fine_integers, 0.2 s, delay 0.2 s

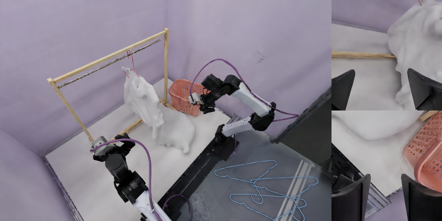R 167 -263 263, 40 25 -88, 83 -52 22, 51. L 298 230 346, 93 -35 -10, -25 -83 50, 88. Camera -105 333 990, 44 -46 -77, -72 -70 0
16675,-26323,26250,-26189,-15384,-7501,5079,29841,22963,34572,19760,1689,16232,8820

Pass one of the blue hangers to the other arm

12801,-23351,24642,-23500,-18107,-7658,4528,29840,22959,34596,19752,1685,16237,8820
